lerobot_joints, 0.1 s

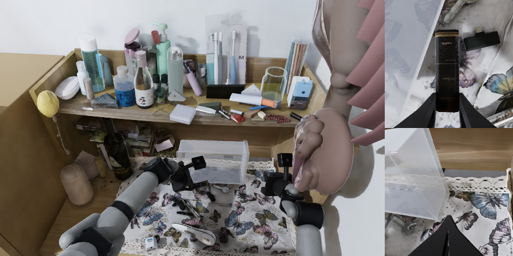R joints 5 9 10 -117 8 50 -22, 586 -211 131, 84 29 -46, 23 -96 -18, 0. L joints -30 10 -28 -69 -20 32 -60, 583 50 42, 18 -48 -86, -94 -35 0, 22. Camera 29 19 803, 76 4 -65, 7 -100 2
{"right_j1.pos": 5.5, "right_j2.pos": 8.8, "right_j3.pos": 9.9, "right_j4.pos": -116.9, "right_j5.pos": 8.0, "right_j6.pos": 49.7, "right_j7.pos": -22.5, "right_grip.pos": 0, "left_j1.pos": -29.8, "left_j2.pos": 10.3, "left_j3.pos": -27.6, "left_j4.pos": -69.4, "left_j5.pos": -20.3, "left_j6.pos": 32.0, "left_j7.pos": -60.2, "left_grip.pos": 25}

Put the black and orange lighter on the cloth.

{"right_j1.pos": 5.5, "right_j2.pos": 8.8, "right_j3.pos": 9.9, "right_j4.pos": -116.9, "right_j5.pos": 8.0, "right_j6.pos": 49.7, "right_j7.pos": -22.5, "right_grip.pos": 0, "left_j1.pos": -29.8, "left_j2.pos": 7.8, "left_j3.pos": -26.8, "left_j4.pos": -65.6, "left_j5.pos": -21.9, "left_j6.pos": 30.0, "left_j7.pos": -59.4, "left_grip.pos": 9}
